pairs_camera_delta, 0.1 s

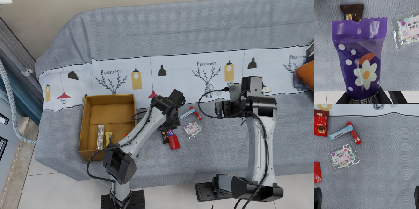R 298 21 780, -4 6 100, 99 -11 5, 98. L 56 111 877, 14 43 89, 97 -25 -3, 21. Camera 985, -3 -53 -85

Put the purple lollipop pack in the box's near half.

R: position x=+0 y=+0 z=+0 | L: position x=-38 y=-4 z=-19 rotation rx=+0.2 ry=+1.7 rz=+2.0 grip=-4
